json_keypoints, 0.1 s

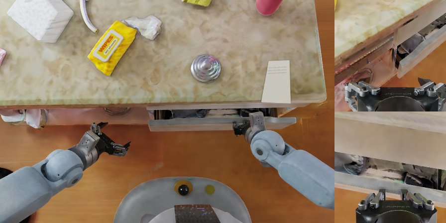R 383 -229 207, 41 8 -91, 17 -98 -1, 30. L 333 217 336, 44 -37 -82, -64 -77 1, 103. Camera 171 54 1426, 21 0 -98, -2 -100 0
{"right": {"points": [333.7, -238.5, 315.7, 378.8, -204.4, 206.9, 387.5, -253.9, 206.6]}, "left": {"points": [280.1, 261.5, 434.4, 293.0, 169.5, 336.5, 372.2, 264.0, 335.9]}}

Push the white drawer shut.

{"right": {"points": [341.6, -238.4, 316.3, 387.5, -204.5, 207.8, 396.1, -254.3, 207.6]}, "left": {"points": [280.0, 261.5, 434.3, 292.8, 169.5, 336.4, 372.1, 264.0, 335.8]}}
